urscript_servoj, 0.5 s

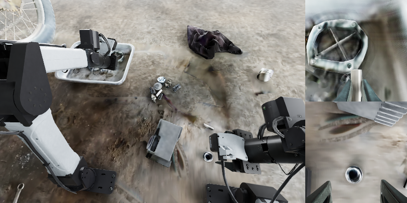R joints -2 56 39 -74 -30 -94, 123 -172 110, 0 50 -87, 100 3 2, 53. L joints 5 117 73 -6 9 11, 511 270 47, 64 -10 -76, -17 -99 -1, 12. Camera 52 -2 562, 44 10 -89, 11 -99 -5
servoj([-0.0275, 0.9835, 0.6764, -1.2844, -0.5249, -1.6383]) # right
rq_move(117) # right
servoj([0.0816, 2.0436, 1.2659, -0.1002, 0.1550, 0.1995]) # left
rq_move(224) # left

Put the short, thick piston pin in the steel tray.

rq_move(115) # right
servoj([0.0831, 2.0752, 1.2089, -0.0308, 0.1664, 0.2141]) # left
rq_move(255) # left
